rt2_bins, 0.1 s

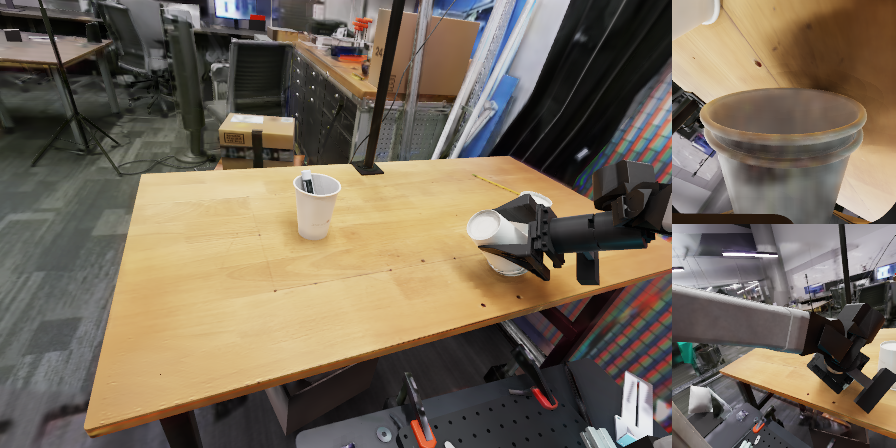R 369 -40 97, 70 36 -61, -70 48 -52, 63. Camera 27 395 393, 76 -33 -56, -32 -94 11

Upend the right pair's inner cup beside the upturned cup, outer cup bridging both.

0 128 125 129 135 128 128 43
